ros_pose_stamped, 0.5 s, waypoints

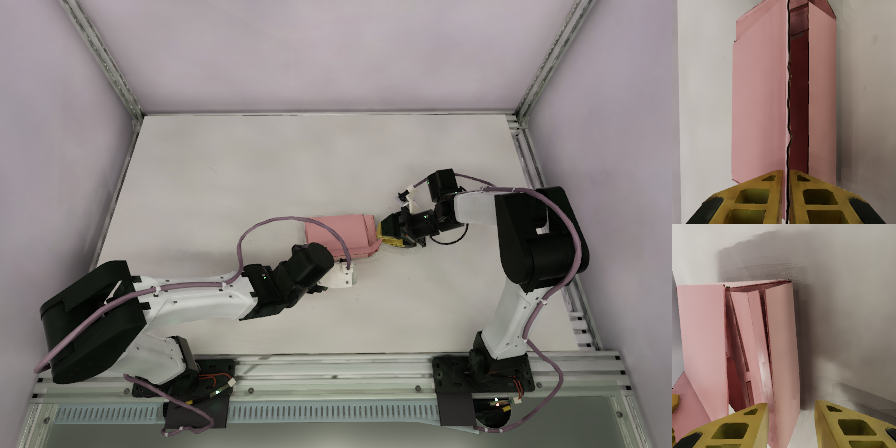R 312 -121 34, 2 81 -58, -1 -58 -81, 22. L 242 23 82, 68 -34 -65, -70 -3 -72, 1. Camera -112 -3 852, 49 -1 -87, -1 -100 0
right_pose: {position: {x: 0.3116, y: -0.1207, z: 0.0340}, orientation: {x: -0.889, y: 0.008, z: -0.007, w: 0.457}}
right_gripper: {position: 0.0215}
left_pose: {position: {x: 0.2419, y: 0.0232, z: 0.0818}, orientation: {x: -0.604, y: 0.677, z: -0.390, w: 0.157}}
left_gripper: {position: 0.0007}

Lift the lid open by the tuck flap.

right_pose: {position: {x: 0.3114, y: -0.1307, z: 0.0566}, orientation: {x: -0.888, y: 0.008, z: 0.001, w: 0.459}}
right_gripper: {position: 0.0214}
left_pose: {position: {x: 0.2422, y: 0.0229, z: 0.0820}, orientation: {x: -0.604, y: 0.677, z: -0.390, w: 0.156}}
left_gripper: {position: 0.0000}
